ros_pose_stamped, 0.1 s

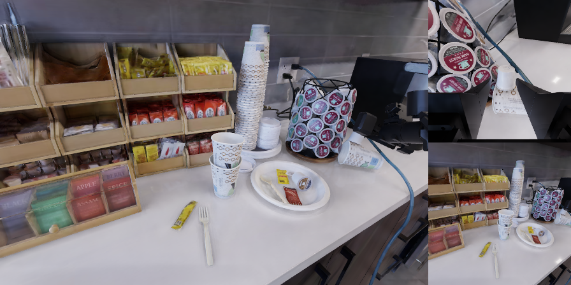R 442 -188 125, 83 -32 -46, -51 -78 -36, 45. Camera 99 537 417, 80 -38 -47, -43 -90 2
pose: {position: {x: 0.4425, y: -0.1879, z: 0.1255}, orientation: {x: -0.788, y: 0.330, z: -0.520, w: 0.013}}
gripper: {position: 0.0455}

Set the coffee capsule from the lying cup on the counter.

pose: {position: {x: 0.4445, y: -0.1884, z: 0.1178}, orientation: {x: -0.785, y: 0.342, z: -0.517, w: -0.002}}
gripper: {position: 0.0514}
